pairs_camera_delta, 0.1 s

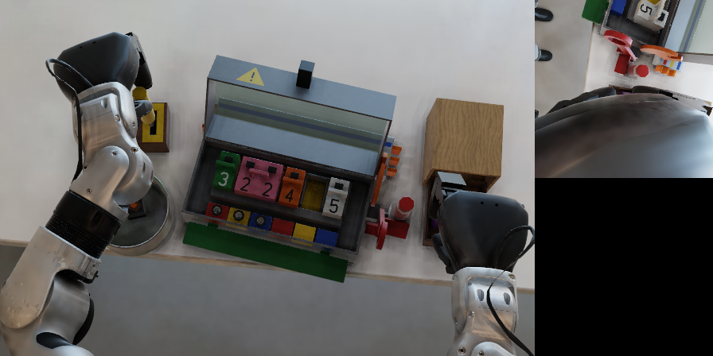R 192 53 923, -29 5 95, -8 -100 3, 15, tips -29 72 133, -27 90 124, -56 38 53. L -142 -93 945, 40 22 89, -10 -95 28, 15, tips 28 71 126, 28 93 123, 58 42 50. Camera 1020, 0 -30 -95

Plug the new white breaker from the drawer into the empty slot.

R: position x=+24 y=-15 z=+15 rotation rx=-3.3 ry=-4.1 rz=+8.4 grip=+7 thumb thumb_x=+0 thumb_y=+0 thumb_z=+0 index index_x=+0 index_y=-1 index_z=+0 | L: position x=+0 y=-1 z=-1 rotation rx=+0.2 ry=+0.1 rz=-0.2 grip=-15 thumb thumb_x=+0 thumb_y=+1 thumb_z=+0 index index_x=+0 index_y=+1 index_z=+0 middle middle_x=+0 middle_y=+0 middle_z=+0
